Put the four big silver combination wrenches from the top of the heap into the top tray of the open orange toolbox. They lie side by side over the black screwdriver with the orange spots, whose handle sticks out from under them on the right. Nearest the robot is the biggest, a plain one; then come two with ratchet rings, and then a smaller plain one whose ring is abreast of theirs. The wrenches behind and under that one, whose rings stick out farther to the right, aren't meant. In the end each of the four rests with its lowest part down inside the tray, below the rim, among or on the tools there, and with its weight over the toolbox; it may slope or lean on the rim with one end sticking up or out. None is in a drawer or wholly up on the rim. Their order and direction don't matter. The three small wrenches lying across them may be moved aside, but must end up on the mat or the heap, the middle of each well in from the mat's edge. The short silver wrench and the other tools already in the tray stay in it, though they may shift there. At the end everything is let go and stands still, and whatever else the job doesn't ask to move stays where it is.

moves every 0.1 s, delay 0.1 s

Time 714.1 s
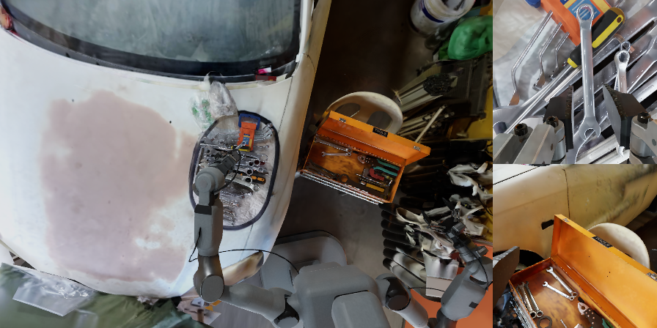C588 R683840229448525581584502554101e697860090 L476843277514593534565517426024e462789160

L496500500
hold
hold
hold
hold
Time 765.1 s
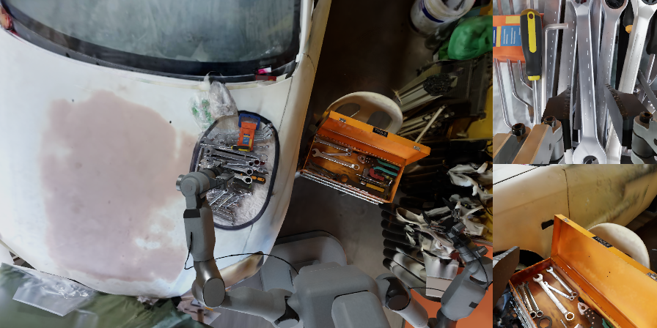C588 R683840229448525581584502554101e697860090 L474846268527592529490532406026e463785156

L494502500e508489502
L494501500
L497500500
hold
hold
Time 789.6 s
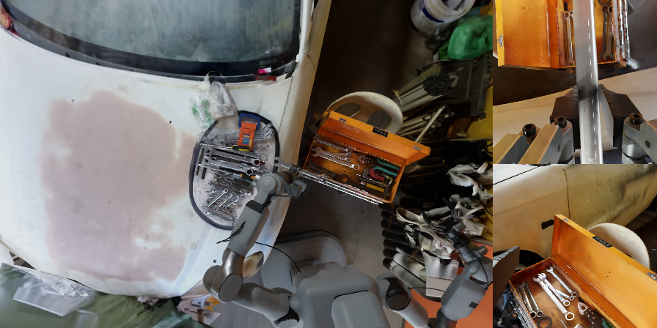C588 R683840229448525581584502554101e697860090 L553849263544586524467540415016e474776166

L533514502e511504519
L534517502498500499490
L534517502
L532519504
L530521505
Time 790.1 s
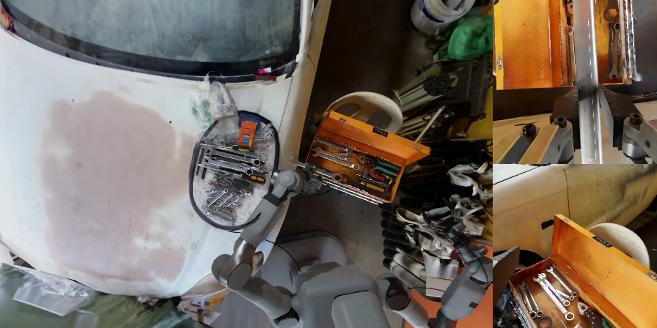C588 R683840229448525581584502554101e697860090 L570856265546586522468539414016e482777175

L529522504498500500490
L527525504
L526526507
L524528506
L522530506
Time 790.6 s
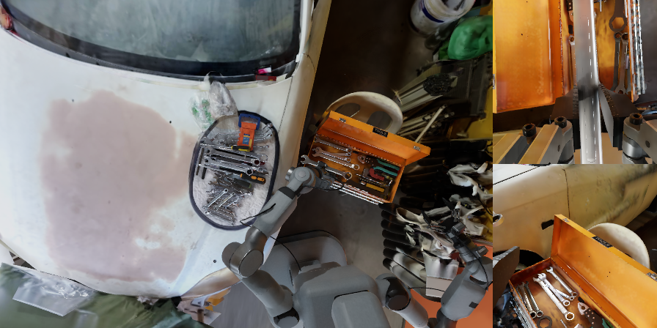C588 R683840229448525581584502554101e697860090 L584867267546586521468538413016e490780185

L520531506e510520520
L518532506e509522520
L520532506
L519533507
L517533507
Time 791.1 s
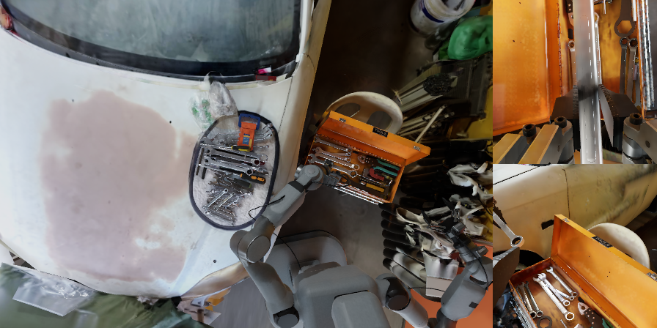C588 R683840229448525581584502554101e697860090 L595882270546586521468538413016e496788194

L515534507
L515535506e509529517
L514536506e508532516
L516535505
L514535505
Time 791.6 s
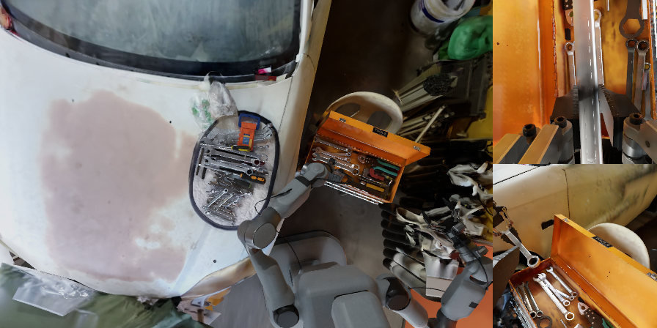C588 R683840229448525581584502554101e697860090 L603898273546586521468538413016e502800202

L512536505
L509538505e507534510
L508538504e505537509
L509537503
L508537503
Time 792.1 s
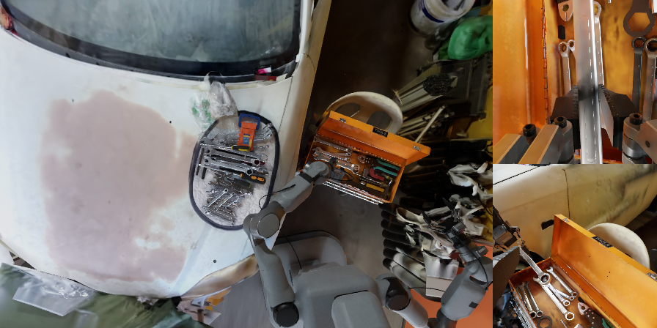C588 R683840229448525581584502554101e697860090 L608916275545587521468538413016e506814207

L506539503
L503540502e505535503
L502540501e504537502
L503539500
L502538501
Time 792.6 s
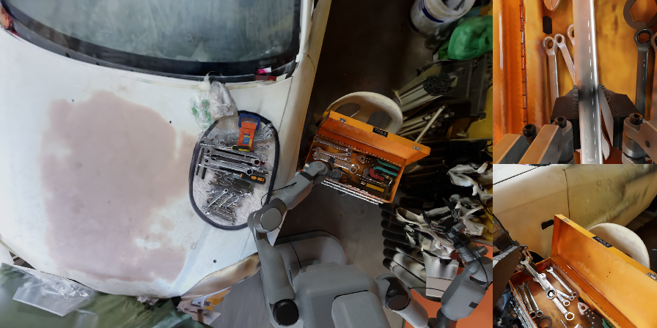C588 R683840229448525581584502554101e697860090 L611934276546586521468538413016e511828209

L501539501
L499537501
L499532501
L500526501
L500515501
